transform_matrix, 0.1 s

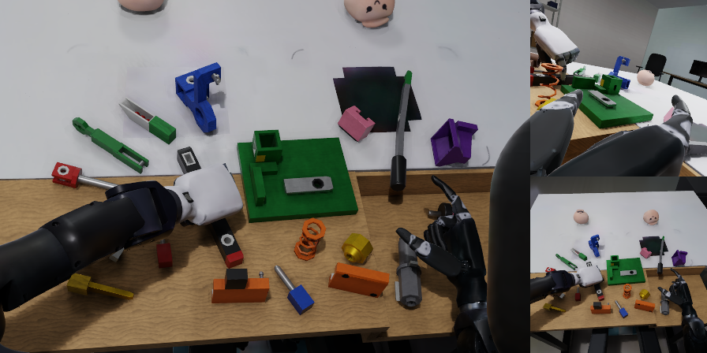R 429 -175 82, 54 82 19, 77 -57 26, 87, tips -2 76 172, -6 180 180, -16 93 120, -33 96 122, -55 97 120. L 461 125 15, 24 9 -97, 35 -94 0, 23, tips 0 111 158, 0 158 168, 8 104 106, 27 105 107, 46 109 110. Camera 3 195 849, 53 -16 -83, -9 -99 13
right matrix: -0.328 0.775 0.540 0.429 -0.008 -0.574 0.819 -0.175 0.944 0.264 0.195 0.082; gripper: 0.087; thumb: -0.002 0.076 0.172; index: -0.006 0.180 0.180; middle: -0.016 0.093 0.120; ring: -0.033 0.096 0.122; little: -0.055 0.097 0.120
left matrix: 0.906 0.346 0.243 0.461 0.333 -0.938 0.092 0.125 0.259 -0.002 -0.966 0.015; gripper: 0.023; thumb: 0.000 0.111 0.158; index: 0.000 0.158 0.168; middle: 0.008 0.104 0.106; ring: 0.027 0.105 0.107; little: 0.046 0.109 0.110

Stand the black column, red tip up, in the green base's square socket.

left matrix: 0.907 0.357 0.225 0.461 0.349 -0.934 0.078 0.124 0.238 0.008 -0.971 0.039; gripper: 0.000
